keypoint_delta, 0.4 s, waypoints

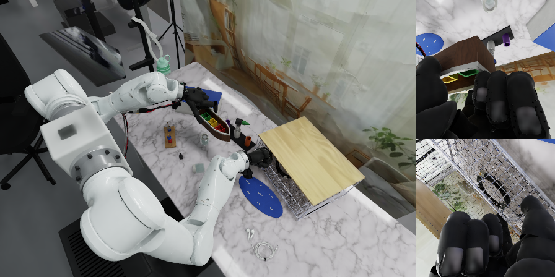R 260 873 517, 41 89 19, -81 45 -38, 36, tips -3 -121 194, 16 -156 193, 11 -119 114, 15 -111 103, 21 -115 96. L -11 715 659, 26 90 -35, 79 1 62, 57, tips -46 117 206, -36 184 204, -11 118 119, -7 114 105, 2 117 92. Camera 964, 0 80 60, 100 0 0

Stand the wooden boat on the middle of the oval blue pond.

R473473488504498502497502498t501499500r500500500 L500500500466500473534500527t500500500i500500500l500500500
